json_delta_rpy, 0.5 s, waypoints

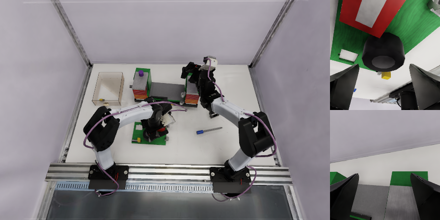R 480 -114 244, 98 15 -9, 11 -92 -37, 89. L 200 111 51, -1 2 -100, -89 -47 0, 86. Camera -173 12 956, 50 1 -87, 2 -100 -1

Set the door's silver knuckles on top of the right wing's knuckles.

{"right": {"rotation": {"roll": 0.0, "pitch": 0.0, "yaw": 0.1}}, "left": {"position": {"x": 3.9, "y": -5.1, "z": -28.0}, "rotation": {"roll": -0.6, "pitch": -0.5, "yaw": 0.0}}}
